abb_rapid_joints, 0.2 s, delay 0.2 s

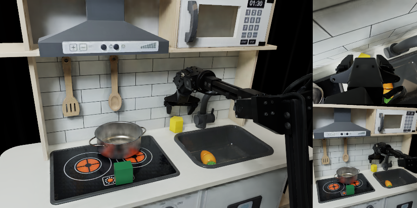R joints -7 21 -17 -11 53 22, 464 -80 73, 52 -22 -82, -41 -91 -1, 51. Camera -91 295 356, 82 -44 -37, -46 -89 4
MoveAbsJ [-6.7,21.5,-17.3,-11.5,53.1,22.0], vmax, fine, tool0;
g_MoveTo 50.8;

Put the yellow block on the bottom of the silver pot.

MoveAbsJ [-6.4,21.6,-16.6,-11.4,52.2,22.3], vmax, fine, tool0;
